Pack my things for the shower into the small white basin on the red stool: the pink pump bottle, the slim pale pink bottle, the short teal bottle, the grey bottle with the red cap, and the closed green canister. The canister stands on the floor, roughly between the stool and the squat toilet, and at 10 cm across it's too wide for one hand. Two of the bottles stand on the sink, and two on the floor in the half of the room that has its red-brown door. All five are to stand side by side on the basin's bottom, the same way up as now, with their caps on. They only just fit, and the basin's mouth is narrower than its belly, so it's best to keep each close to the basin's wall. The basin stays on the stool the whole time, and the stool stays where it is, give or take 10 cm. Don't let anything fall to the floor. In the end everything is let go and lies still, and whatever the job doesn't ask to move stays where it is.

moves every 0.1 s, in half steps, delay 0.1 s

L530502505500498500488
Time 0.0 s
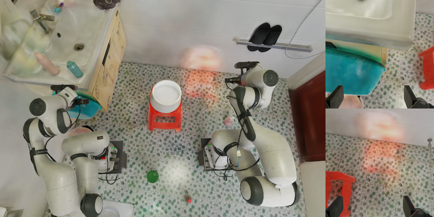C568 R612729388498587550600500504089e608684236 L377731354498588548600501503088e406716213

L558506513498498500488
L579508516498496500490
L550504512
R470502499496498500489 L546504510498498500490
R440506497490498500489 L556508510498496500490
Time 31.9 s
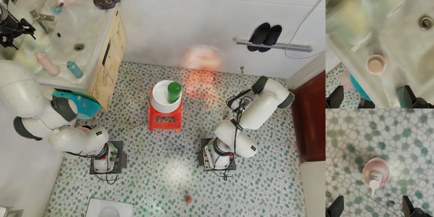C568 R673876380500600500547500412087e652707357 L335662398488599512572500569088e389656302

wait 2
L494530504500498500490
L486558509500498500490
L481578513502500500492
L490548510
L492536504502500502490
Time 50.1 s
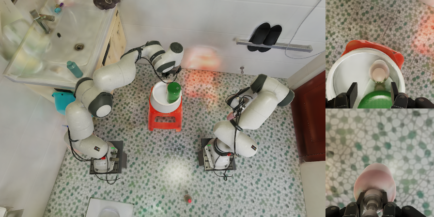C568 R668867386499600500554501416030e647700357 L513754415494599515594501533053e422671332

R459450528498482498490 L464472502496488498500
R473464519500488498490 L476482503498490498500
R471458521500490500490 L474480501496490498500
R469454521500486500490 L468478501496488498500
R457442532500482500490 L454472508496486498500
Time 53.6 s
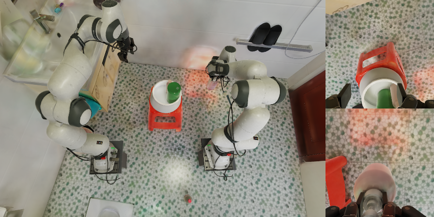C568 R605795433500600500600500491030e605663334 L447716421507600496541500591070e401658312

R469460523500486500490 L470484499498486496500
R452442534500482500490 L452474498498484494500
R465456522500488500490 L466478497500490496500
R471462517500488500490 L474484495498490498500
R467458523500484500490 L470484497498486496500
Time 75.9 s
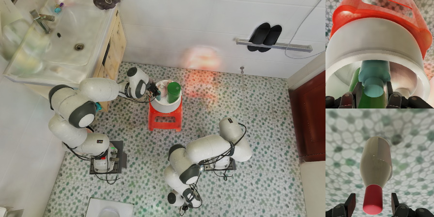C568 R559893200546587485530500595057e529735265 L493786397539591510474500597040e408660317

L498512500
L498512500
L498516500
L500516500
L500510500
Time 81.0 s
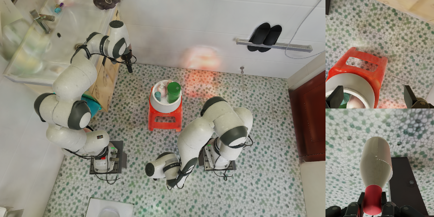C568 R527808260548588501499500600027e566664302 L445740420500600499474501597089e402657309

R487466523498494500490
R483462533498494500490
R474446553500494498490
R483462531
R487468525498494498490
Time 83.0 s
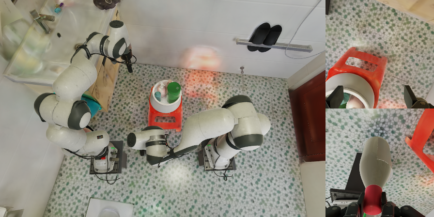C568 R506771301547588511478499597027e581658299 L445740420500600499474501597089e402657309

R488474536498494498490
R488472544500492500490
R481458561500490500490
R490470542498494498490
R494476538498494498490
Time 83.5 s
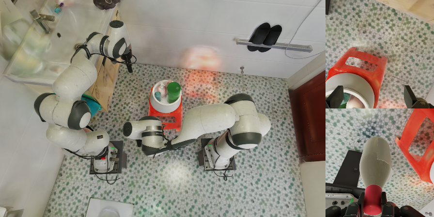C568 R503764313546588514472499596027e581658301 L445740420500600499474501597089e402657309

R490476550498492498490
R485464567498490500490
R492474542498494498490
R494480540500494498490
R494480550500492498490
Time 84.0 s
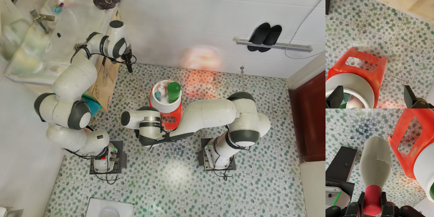C568 R501758324546587517466499594027e581658303 L445740420500600499474501597089e402657309

R491472572498492500490
R496480546496494500490
R496484542498492498490
R496482550500492498490
R497478572500492500490
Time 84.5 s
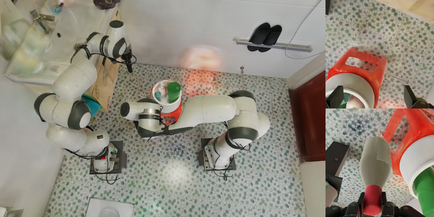C568 R499753339544587520460499592027e581658305 L445740420500600499474501597089e402657309

R498486550498494500490
R500490544498492498490
R500488552498492498490
R501484574498492500490
R500490550
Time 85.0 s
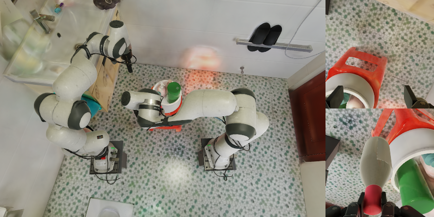C568 R499750355543588522455500589027e580659308 L445740420500600499474501597089e402657309

R502492542500494500490
R504492552500492498490
R507490572498492498490
R504496552498494500490
R500498534498494500490
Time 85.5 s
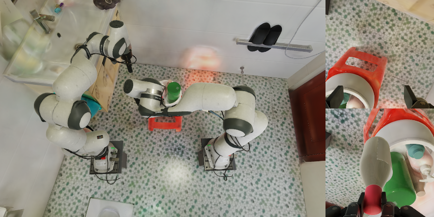C568 R500748369542588524451500587027e580659311 L445740420500600499474501597089e402657309

R503496530
R506496536500496500490
R503498532
R501500518498496498490
R503498514
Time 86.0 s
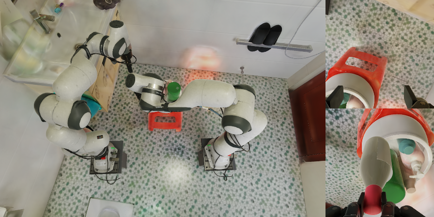C568 R501748375541587526448499585027e580660313 L445740420500600499474501597089e402657309

R503498518
R501498516500498500490
R501498514
R501498514500496500490
R504500510
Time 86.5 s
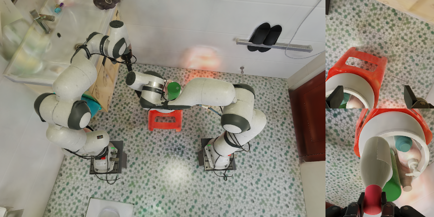C568 R502748380541587526447499585027e580660314 L445740420500600499474501597089e402657309

R500500504
hold
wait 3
R513510525498500500490
R524520547496500500490
R522538547
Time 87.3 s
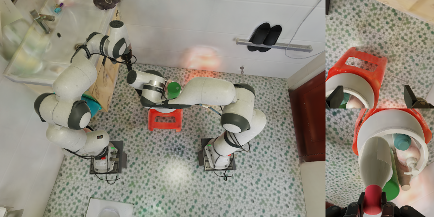C568 R504749384541588525447501585027e580660316 L445740420500600499474501597089e402657309

R509548524
R498550498
R500548498
R502560502
R500568502
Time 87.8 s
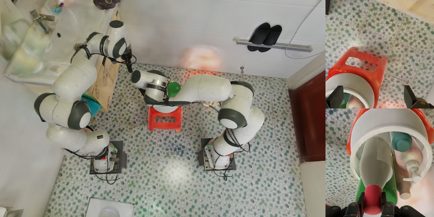C568 R505762387541588525446501584027e578662320 L445740420500600499474501597089e402657309

R500558502
R500544500
R500534500
R500536500
R500532502
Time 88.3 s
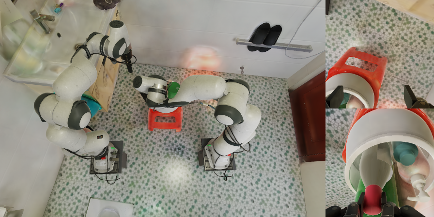C568 R505774387541588525446501584027e576664323 L445740420500600499474501597089e402657309

R500522502
R500514500
R500514498
R500514500
R500516500
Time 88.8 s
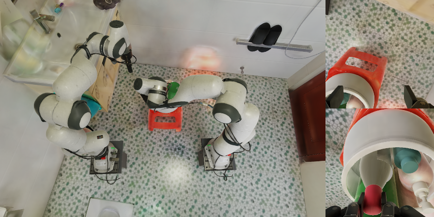C568 R505779387541588525446501584027e575665325 L445740420500600499474501597089e402657309

R500516502
R502514500
R502508500
hold
hold
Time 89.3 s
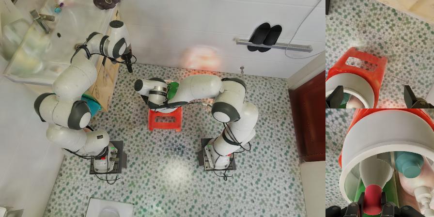C568 R506781387541588525446501584027e574666326 L445740420500600499474501597089e402657309

hold
R500500500500500498514
R500500500500500500514
R500500500500500500514
R500500500500500500508
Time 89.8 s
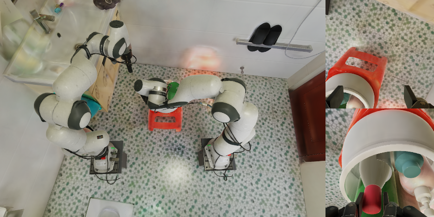C568 R505781387541588525446501584040e574665326 L445740420500600499474501597089e402657309

R500502500
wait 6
R486462491
R471426483
R471396477
R483398481
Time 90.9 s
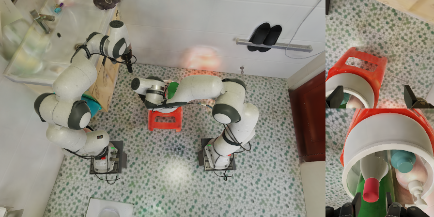C568 R501768385541587526446500584041e575664323 L445740420500600499474501597089e402657309

R502406498498502500515
R510406504498500500515
R525408513498500500540
R537412520498500500537
R527452515498500500533
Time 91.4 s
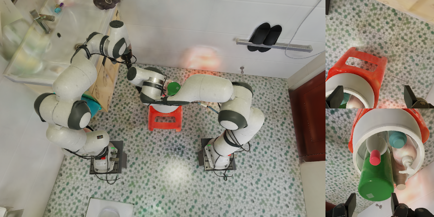C568 R504745387542587526446501584061e579661317 L445740420500600499474501597089e402657309

R510488502498500500528
R498512492500500500519
R500504498500502500510
R502496502
hold
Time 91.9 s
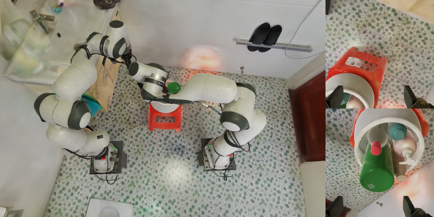C568 R506743388542587525447501585089e580660316 L445740420500600499474501597089e402657309

hold
hold
hold
hold
hold
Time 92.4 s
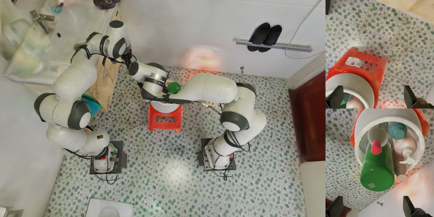C568 R506743388542587525447502585089e580660316 L445740420500600499474501597089e402657309

hold
hold
hold
hold
hold
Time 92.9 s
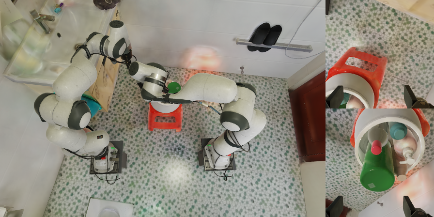C568 R506743388542587525447502585089e580660316 L445740420500600499474501597089e402657309

hold
hold
hold
hold
hold
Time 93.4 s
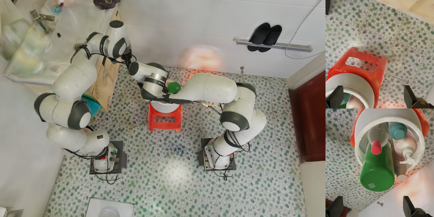C568 R506743388542587525447502585089e580660316 L445740420500600499474501597089e402657309

done
